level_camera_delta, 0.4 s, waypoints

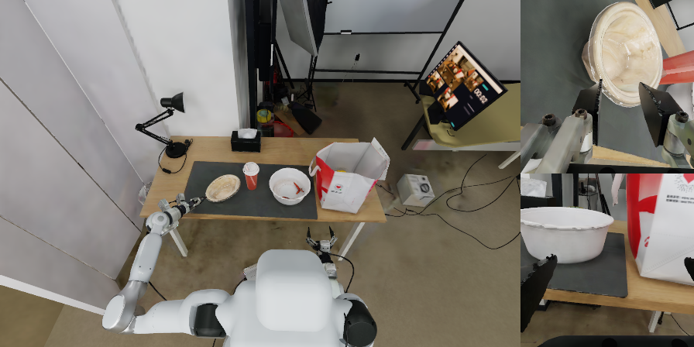R 290 1063 525, -1 -2 100, 100 -8 1, 101. L -310 1075 691, 50 49 71, 62 -78 9, 33. Camera 1179, 0 78 63, 100 0 0

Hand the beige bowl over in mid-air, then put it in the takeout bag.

L482506524479499491499
